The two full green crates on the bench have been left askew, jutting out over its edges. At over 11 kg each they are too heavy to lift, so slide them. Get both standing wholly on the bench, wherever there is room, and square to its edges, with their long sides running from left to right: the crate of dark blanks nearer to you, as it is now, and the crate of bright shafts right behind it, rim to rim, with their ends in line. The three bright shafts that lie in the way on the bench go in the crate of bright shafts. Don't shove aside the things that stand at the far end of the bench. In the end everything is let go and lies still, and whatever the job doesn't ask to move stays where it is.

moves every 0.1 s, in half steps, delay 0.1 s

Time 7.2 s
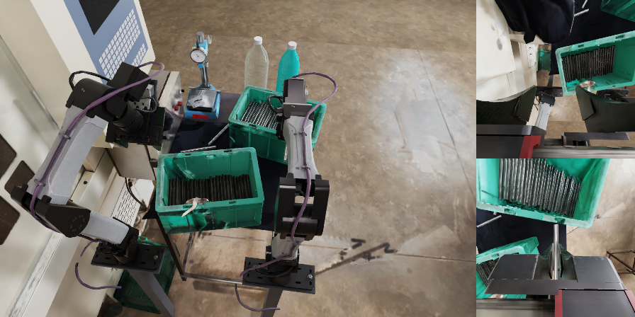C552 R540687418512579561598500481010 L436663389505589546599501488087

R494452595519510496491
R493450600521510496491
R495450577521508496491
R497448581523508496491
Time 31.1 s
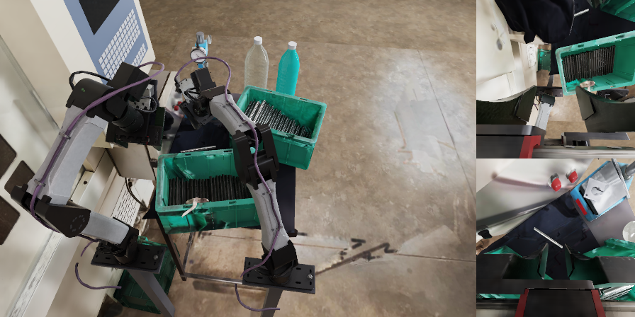C552 R464704451454575547566494575037 L436663389505589546599501488087

R484602479483438495500
R486578477484450497500
R490566478484462499500
R495562475484470499500
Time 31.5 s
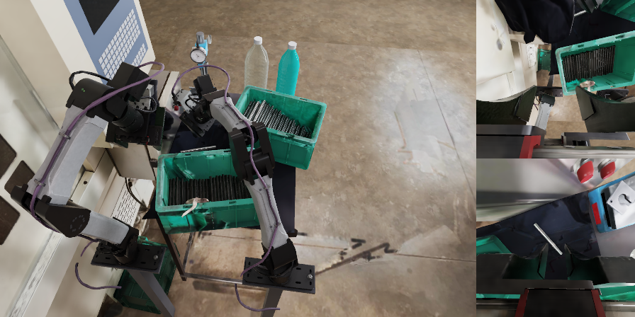C552 R462714450447578533546494589037 L436663389505589546599501488087

R498564477484476499500
R501568476482480499500
R502566478482484501500
R502566478482484501500
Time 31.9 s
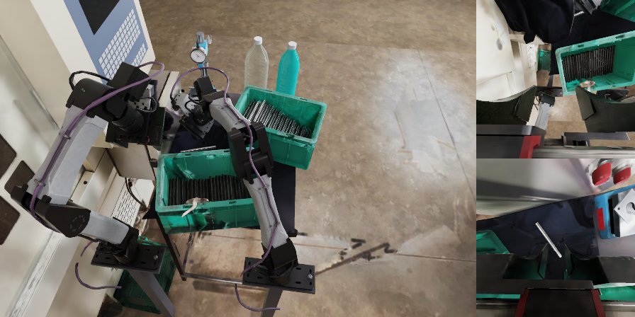C552 R461717450444578529538493592037 L436663389505589546599501488087

R502566478482486501500
R503566476482486499500
R503562476482488499500
R502556478482490501500
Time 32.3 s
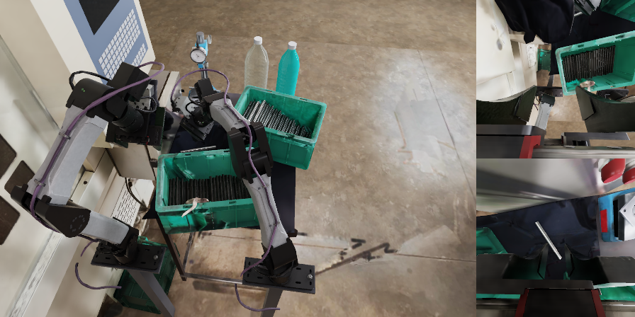C552 R461719450444578526534493594037 L436663389505589546599501488087

R503554476480492500500
R503552476480494500500
R504550478482494501500
R504548478482494501500
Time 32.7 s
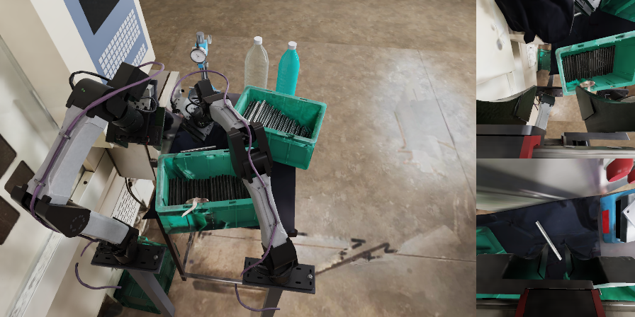C552 R461721450443578525533494594037 L436663389505589546599501488087

R504542480484494499500
R503526484488496500500
R500508492494498501500
R498494498
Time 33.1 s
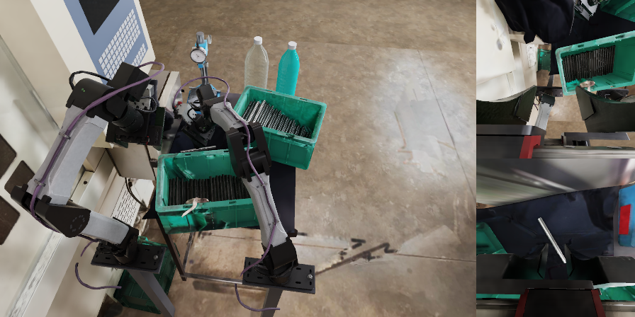C552 R461727447443581517531501595037 L436663389505589546599501488087

R500492502
R500496502
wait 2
R498512500
R494526497
R494526497
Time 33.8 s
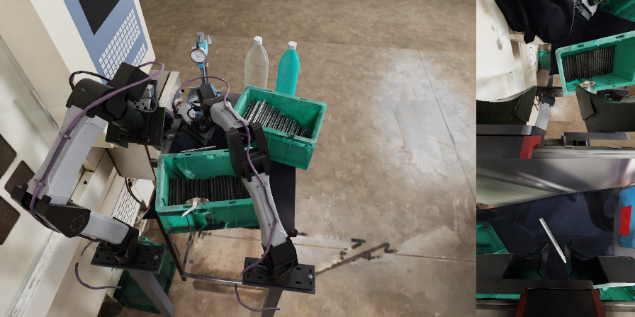C552 R461727447442580517530502595037 L436663389505589546599501488087

R494536497
R493536497
R492540498
R493540497502500500500
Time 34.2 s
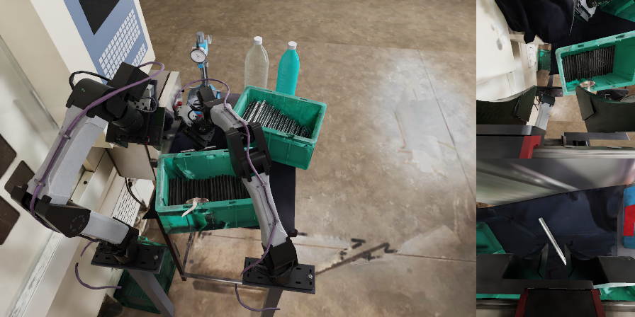C552 R461729447443580517530502595037 L436663389505589546599501488087

R492534498
R493536497
R492534498
R492538498
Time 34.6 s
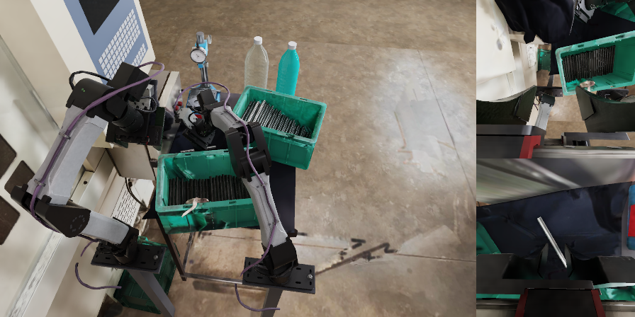C552 R461732447442580517530501595037 L436663389505589546599501488087

R493536497
R493534495
R493530493
R495528493
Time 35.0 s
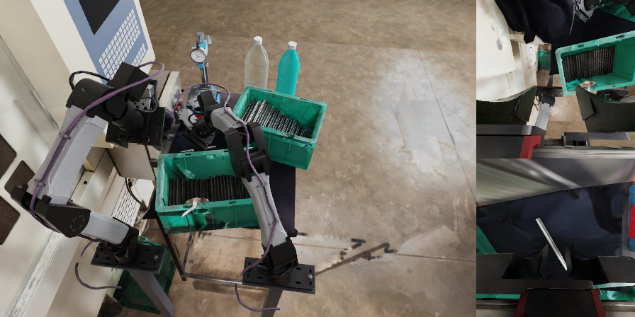C552 R461733447442579518530500595037 L436663389505589546599501488087

R497524493
R502524492
R504526491495500495463
R506524491495502495463
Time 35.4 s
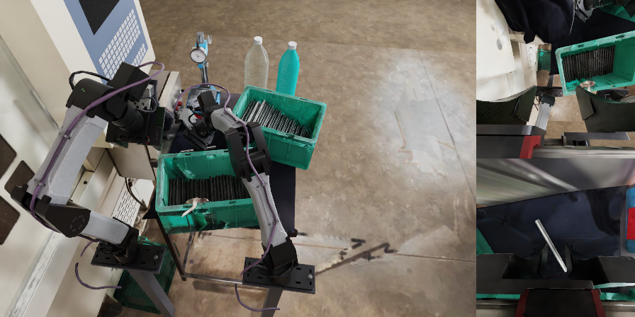C552 R460733448440578519530500595028 L436663389505589546599501488087

R507524493495502493481
R507520487493500493491
R507520487493500493491
R511522488493502493491
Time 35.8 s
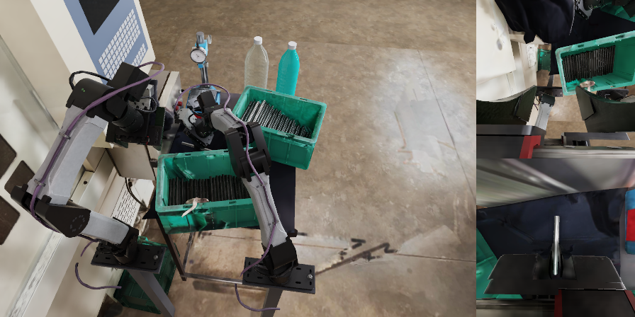C552 R460733448440577519530499596010 L436663389505589546599501488087

R511522488493502493491
R511522488493502493491
R511520488493502493491
R511522488493502493491
R511522488493502493491
R511522488493502493491
R511522488493502493491
R511520488493502493491
R511502488493502493491
R511484488493502493491
R519448487495516493491
R524410490497528493491
R532388490499542496491
R536368491504552499491
R533354496512556502491
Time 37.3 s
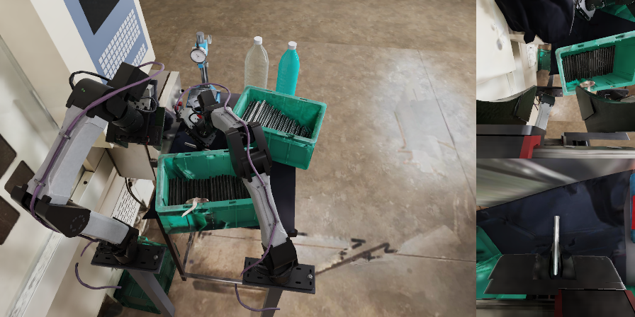C552 R463731446445581521540503592010 L436663389505589546599501488087

R532354502515560505491
R529362510517562505491
R529370510517562505491
R530372512519562506491
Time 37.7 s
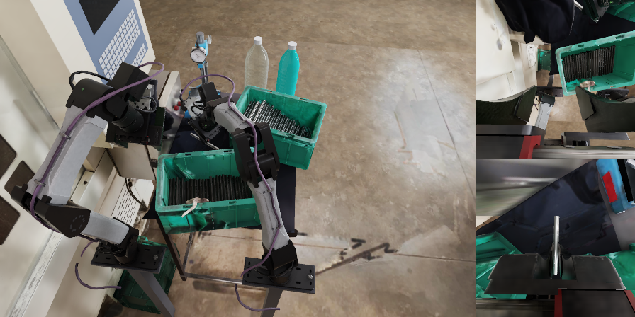C552 R468718444454582535562502578010 L436663389505589546599501488087

R533368508519564506491
R537364509519564506491
R542362506519564506491
R553360508519566506491
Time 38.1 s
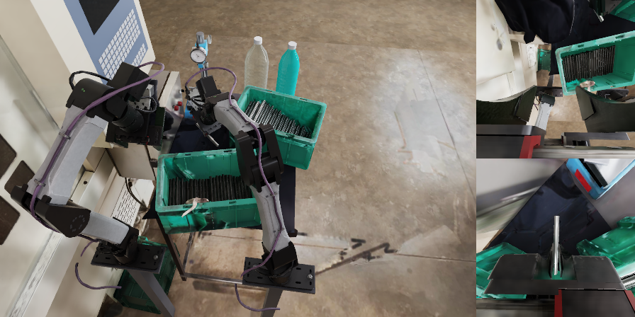C552 R472709444465581548581500559010 L436663389505589546599501488087

R562352514521566506491
R550364514521550506491
R559368520521542506491
R573376524520538504491
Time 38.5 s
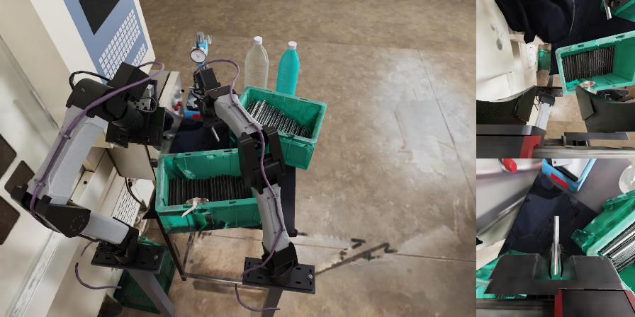C552 R477700446478580556592498538010 L436663389505589546599501488087

R590378532520540504491
R600390542518534503491
R600410544514524501491
R595428545512516500491
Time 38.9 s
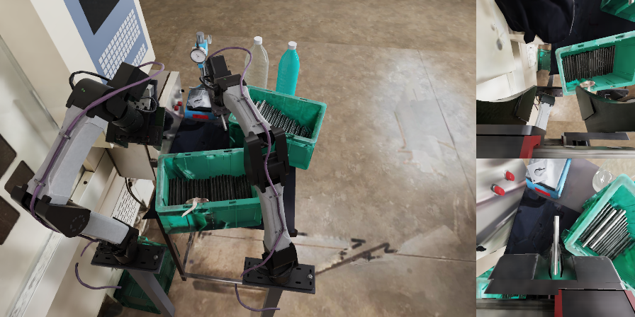C552 R488689451485577562597499524010 L436663389505589546599501488087

R569454534508510500491
R563470531505504497491
R561468534
R571458544506498499491
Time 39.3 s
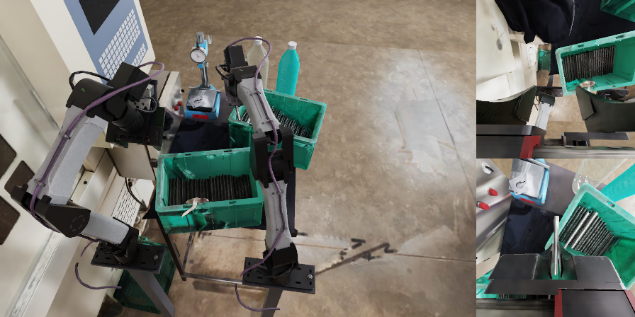C552 R500686457490576564598498517010 L436663389505589546599501488087

R563456534508500500491
R566462527506508499491
R567472523506514499491
R568472529508518500491
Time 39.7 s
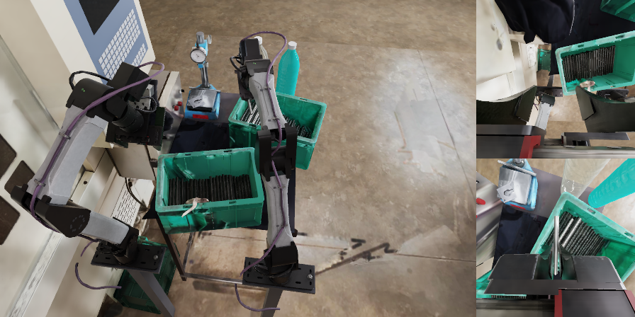C552 R510685464492576565599499514010 L436663389505589546599501488087

R569484521508530500491
R567488513510542500491
R553494502512552500491
R543490498516558499491
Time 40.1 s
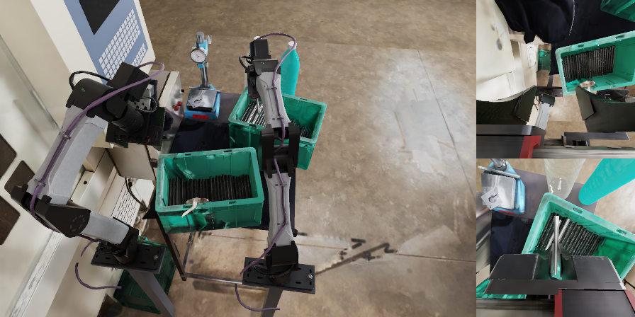C552 R519691466499578562600499503010 L436663389505589546599501488087

R539470497525560499491
R532442504535554499491
R527428507539548497491
R520426510535536499491
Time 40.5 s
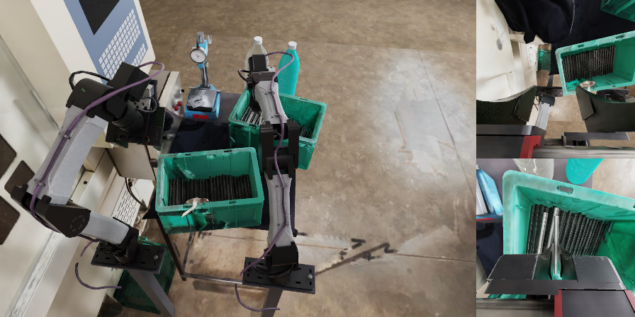C552 R523703463515581557598497479010 L436663389505589546599501488087

R516430513531526498491
R511434514529518499491
R510440510527514499491
R507444507525512499491
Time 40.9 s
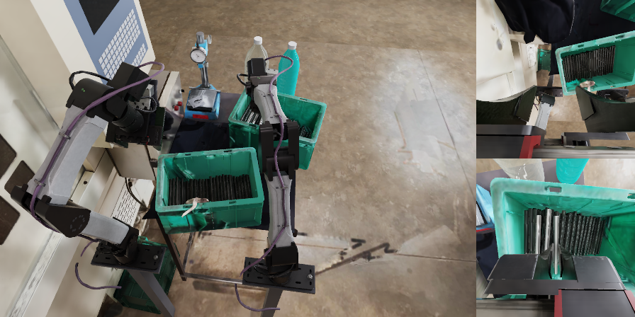C552 R525704463521578559595497470010 L436663389505589546599501488087

R507452507523512498491
R506458509519510498491
R504464509518510499491
R505466507516510499491
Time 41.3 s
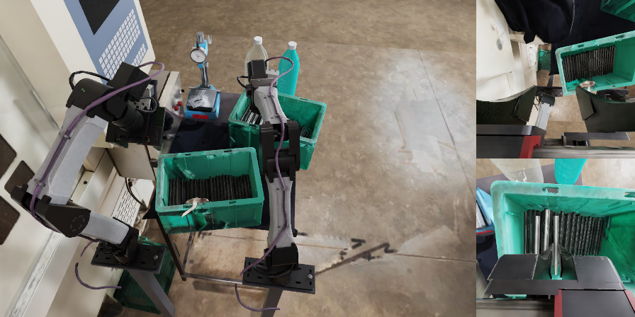C552 R525704463522576561595498468010 L436663389505589546599501488087

R503464507516510499491
R503464507515508499491
R503464505513508498491
R503464505513508498491
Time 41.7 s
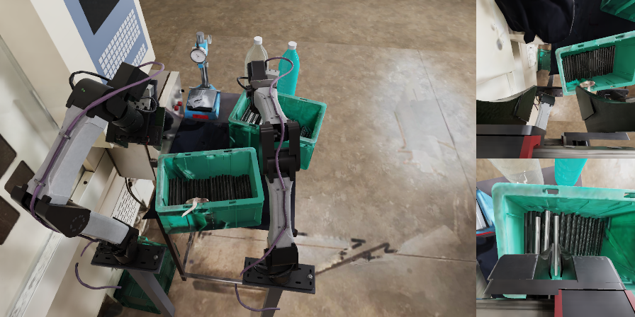C552 R525704463522575562595498468010 L436663389505589546599501488087

R503464505513508498491
R503464505513508498491
R501466504510506500491
R501466504510502500491
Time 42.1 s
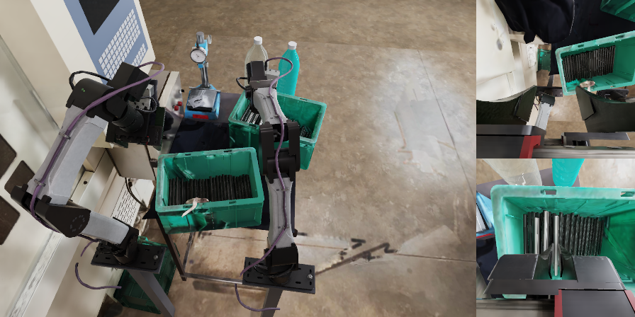C552 R526704463525574562594498465010 L436663389505589546599501488087

R501468504508500500491
R502472502506500499491
R504478503
R504488503
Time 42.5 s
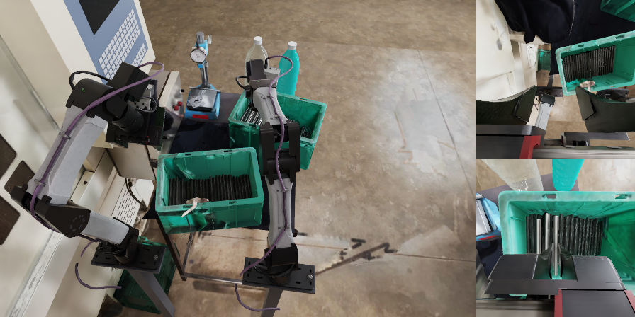C552 R526701464525572564593499464010 L436663389505589546599501488087

R502492502
R502494502
R502494502
R502494502
R502496500
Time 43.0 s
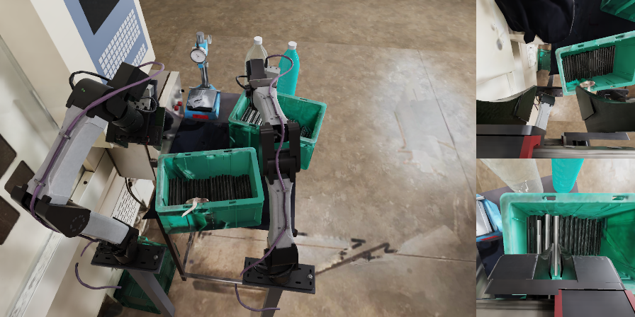C552 R526700464525572565593500464010 L436663389505589546599501488087

hold
R501504496
R501504496
R501504496
R501504496
R501504496
R500504498
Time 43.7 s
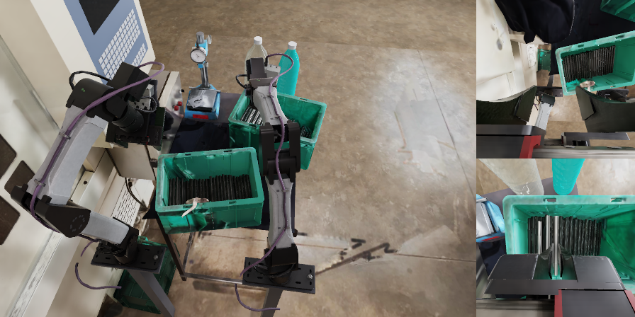C552 R526699464525571565593500464010 L436663389505589546599501488087

hold
hold
hold
hold
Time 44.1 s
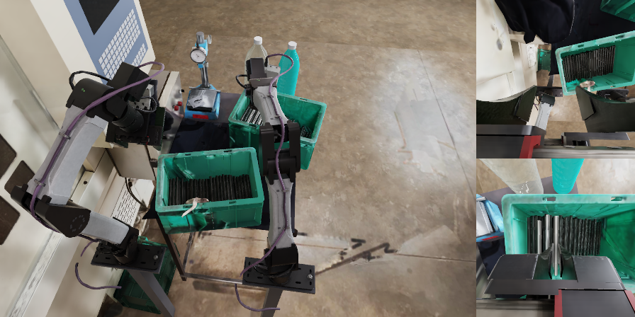C552 R526699464525572565593499464010 L436663389505589546599501488087

R502502500500500500515 L519510498502508498469
R500502500500500500515 L536522495506516499469
R500490500500498500513 L559536499511526498481
R500480498 L570538507517528495500
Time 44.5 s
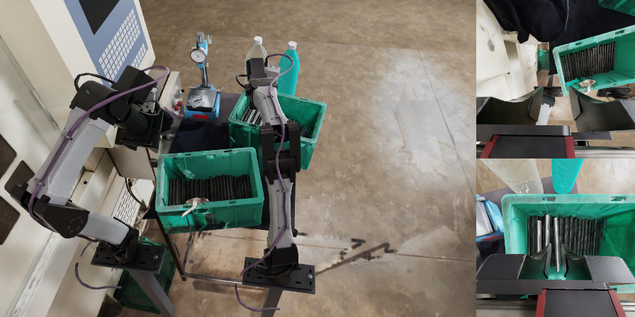C552 R526699464526572565593499464023 L439666388507589544598501481056

R498476498 L564528516520522494500
R496472479493494505500 L568524529524522492500
R495470462486490508500 L574524539524524490500
R493470454482488509500 L572524540524524492500
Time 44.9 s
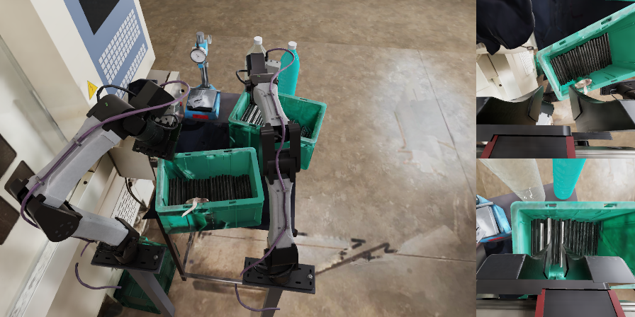C552 R526694465525570566594500465023 L449673388516587546594501466056

R487472439479484514500 L574522547524528492500
R488478426476480518500 L580522552526532493500
R490490427475482515500 L570520548523530494500
R489494418472480519500 L570522548522536494500
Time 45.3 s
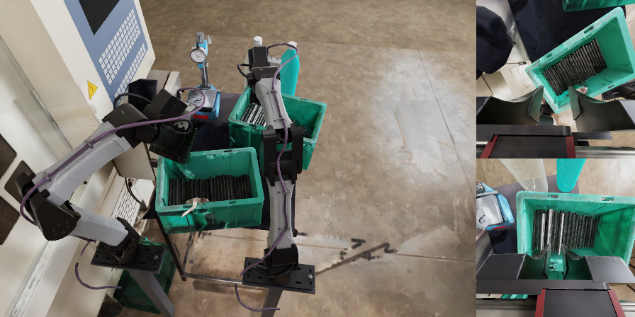C552 R524688458518576563595502470023 L458678392524583550589502454056

R484498411470476521500 L568518548524542492500
R481500399467474524510 L567516543524550490500
R478498390464472526510 L563512541524554490500
R480508413472478521506 L549502532518542489500
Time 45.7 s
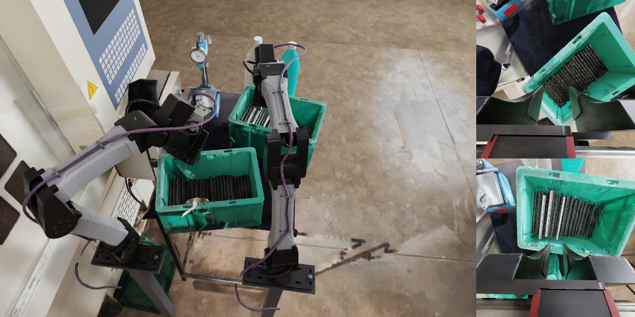C552 R524684447507582556597506478030 L466683398534578552579506439056

R477522408468478520512 L543498533520540490500
R474534401465476522512 L541498530520542490500
R478536412468480518507 L534500525516536491500
R480530404468480520513 L532496524518538491500
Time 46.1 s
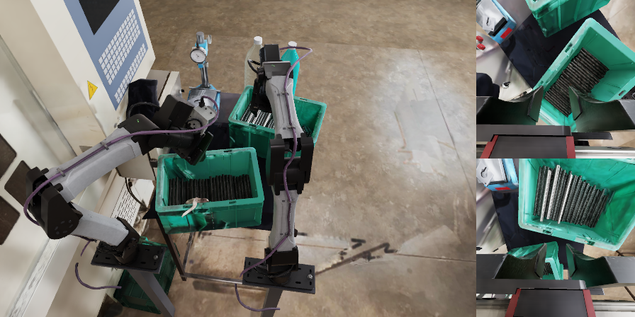C552 R522682436497587549598511487044 L470684402545574550567509426056

R477526400467478522513 L532494524518542491500
R479528408470482521508 L528498522516538491500
R476528402467480522508 L528498522518542491500
R475528395467478524508 L529498520520546492500
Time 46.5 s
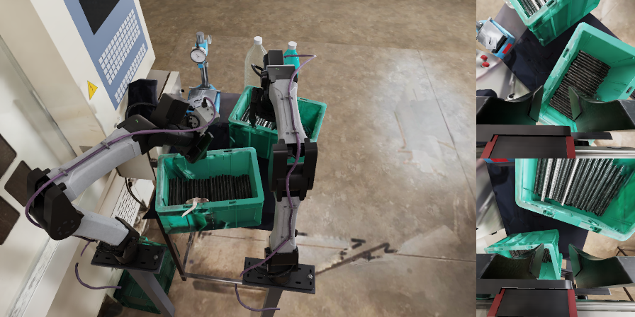C552 R520682425488591540599516493057 L471685405554570547555513418056

R477528408470482521505 L527498517518540491500
R476524402467480522500 L527498517518544491500
R475520399467478524500 L527498517518546491500
R479522410467482522500 L523498517516540493500
